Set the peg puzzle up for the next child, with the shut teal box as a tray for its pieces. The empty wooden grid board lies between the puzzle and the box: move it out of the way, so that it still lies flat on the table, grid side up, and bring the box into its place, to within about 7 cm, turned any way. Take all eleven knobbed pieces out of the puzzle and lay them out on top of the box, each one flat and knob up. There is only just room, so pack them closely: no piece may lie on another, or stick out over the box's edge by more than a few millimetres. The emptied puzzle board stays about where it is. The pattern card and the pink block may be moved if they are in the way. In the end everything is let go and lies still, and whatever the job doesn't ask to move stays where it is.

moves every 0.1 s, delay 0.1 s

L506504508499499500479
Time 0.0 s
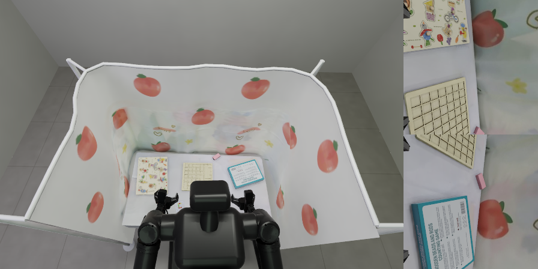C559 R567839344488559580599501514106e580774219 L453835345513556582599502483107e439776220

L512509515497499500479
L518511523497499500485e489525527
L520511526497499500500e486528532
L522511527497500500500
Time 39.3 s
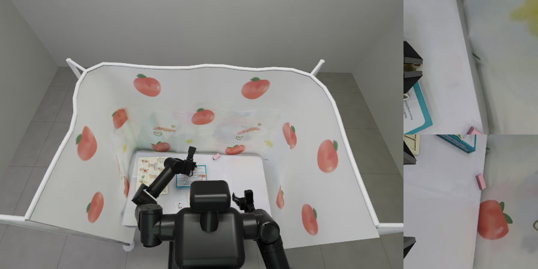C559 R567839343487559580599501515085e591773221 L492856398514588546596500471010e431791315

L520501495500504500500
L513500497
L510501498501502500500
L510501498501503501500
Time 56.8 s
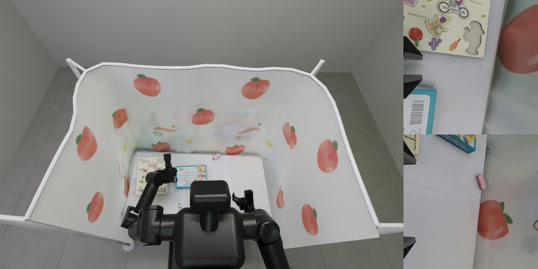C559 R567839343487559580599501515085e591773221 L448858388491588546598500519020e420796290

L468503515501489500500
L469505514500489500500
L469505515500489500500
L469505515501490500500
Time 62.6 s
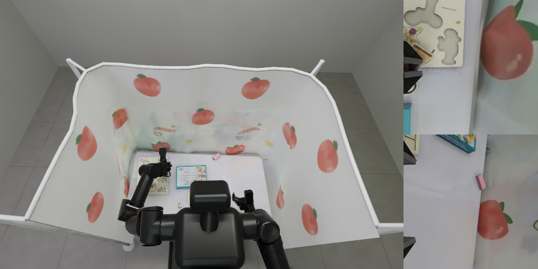C559 R567839343487559580599501515085e591773221 L447856396500588548600499501010e416792299

L531498495500513501500e505501504
L533498495501514500500
L535498495501514500500
L533498495500514501500
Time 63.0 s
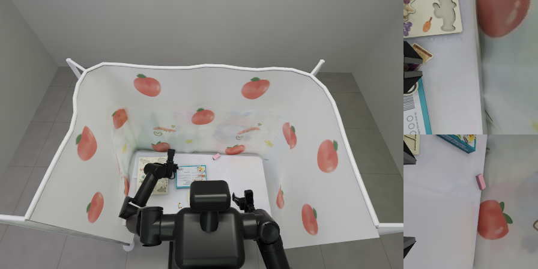C559 R567839343487559580599501515085e591773221 L460857394509588547598500481010e417791301

L533498496500513500500
L533497496501512500500
L533498495500512500500
L534499495500512500500
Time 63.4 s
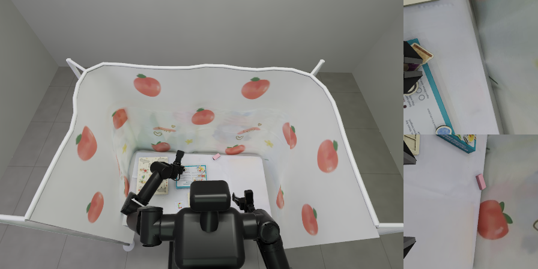C559 R567839343487559580599501515085e591773221 L474857391518588544593500464010e419791304

L520498499501507500500
L517500498500507500500
L518500498500508500500
L519500497500508500500
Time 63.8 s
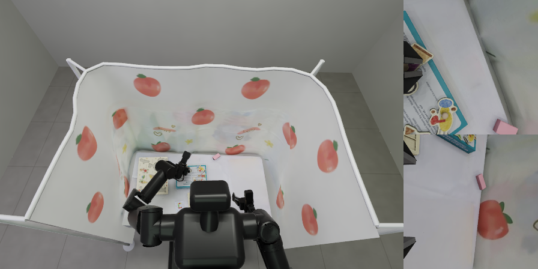C559 R567839343487559580599501515085e591773221 L483857390523588542588499453010e421790308

L511500499501505501500
L509500500501504501500
L510501499500505500500
L510500499500505500500
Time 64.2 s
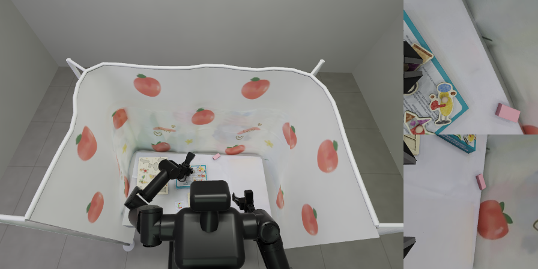C559 R567839343487559580599501515085e591773221 L487857388526588540584500446010e422790310

L507500501500504500500
L507500501500504500500
L506500501501503500500
L506500500501503500500
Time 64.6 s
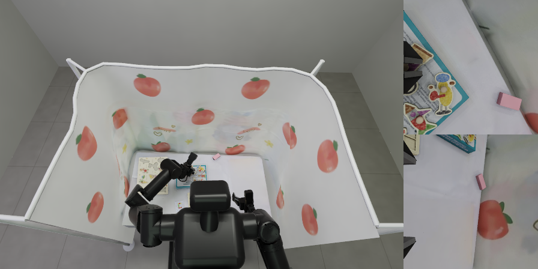C559 R567839343487559580599501515085e591773221 L490858388528588539581500442010e422789312

L506500500500503500500
L504499501
L501499502
hold
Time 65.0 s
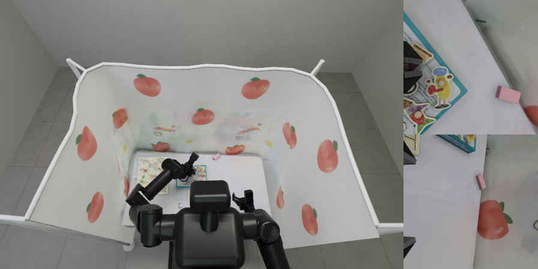C559 R567839343487559580599501515085e591773221 L492858388529588538580500439010e423789312

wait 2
L500502501
L500505501
L500507500
L500507500
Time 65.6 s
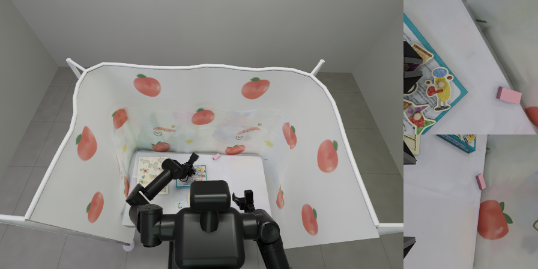C559 R567839343487559580599501515085e591773221 L492860388529588538580500440010e423789313

L500507500
L501506500
L500504499
L500501499
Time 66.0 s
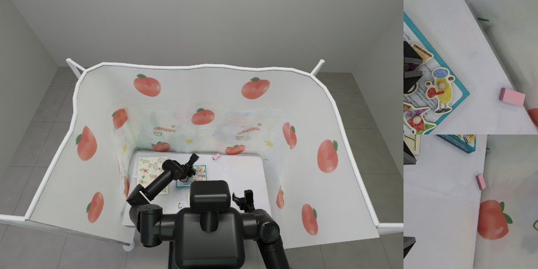C559 R567839343487559580599501515085e591773221 L492862388529588538580500439010e423789312

hold
hold
L500501499500500500511
L499501499500500500511
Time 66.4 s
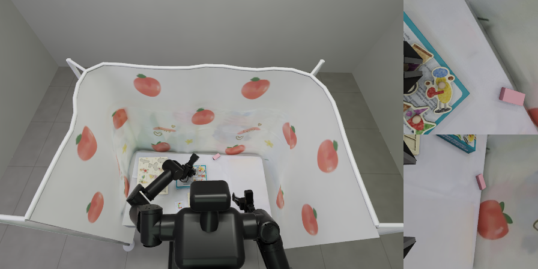C559 R567839343487559580599501515085e591773221 L492862388529588538580500440012e423789312

L499495499500498500508
L499488500500497500500
L492487499500495500500
L484489498500493500500
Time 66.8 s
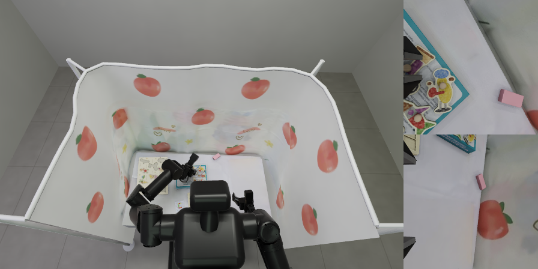C559 R567839343487559580599501515085e591773221 L491858388527588540582501443020e422790310

L472495495500492500500
L466498494500492500500
L463500493500492500500
L463500493500493500500
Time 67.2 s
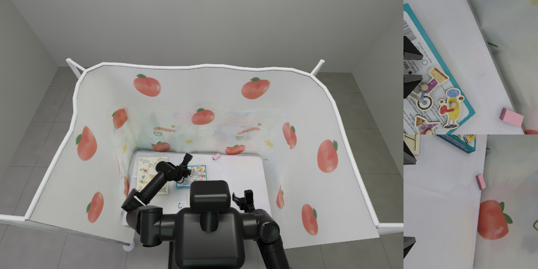C559 R567839343487559580599501515085e591773221 L479856386523587543588500452020e417790304

L463501493500492500500
L463501493500491500500
L463502492499492500500
L463502493499492500500e489498479
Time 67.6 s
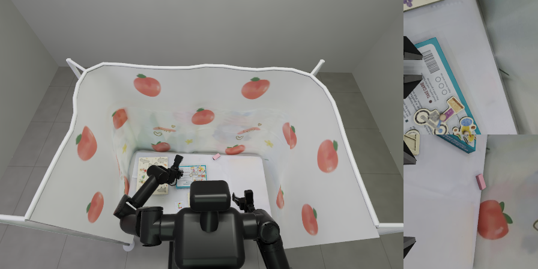C559 R567839343487559580599501515085e591773221 L464857383518588545593500462020e410788296

L463502494500491500500e490499478
L464503491500491500500
L463504491500492501500
L463504492499492500500
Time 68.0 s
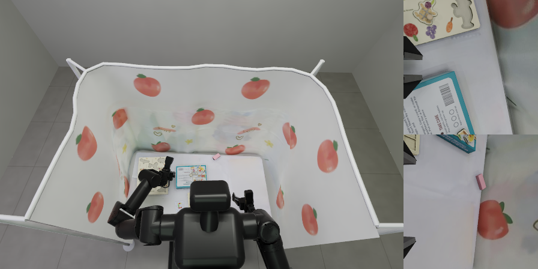C559 R567839343487559580599501515085e591773221 L450857381512587547597500474020e405786289

L464505492499491500500
L462506493500491501500
L463508492500492500500
L463508492499492500500
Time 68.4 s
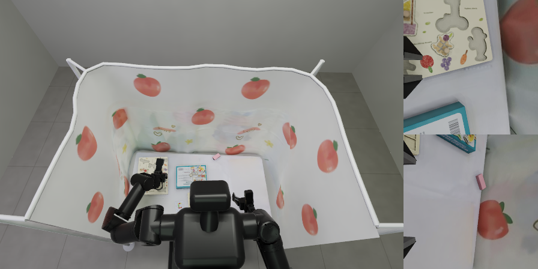C559 R567839343487559580599501515085e591773221 L436859379507587548599500485020e401784282

L463508491499491501500e496497485
L464507492500491500500e497498485
L465508492500491500500
L463508492499491500500
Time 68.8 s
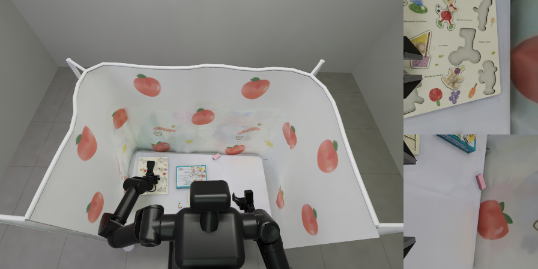C559 R567839343487559580599501515085e591773221 L421862376501587549600500497020e399782277

L466507493499492500500
L470505494500493501500
L477504495500495500500
L487503496
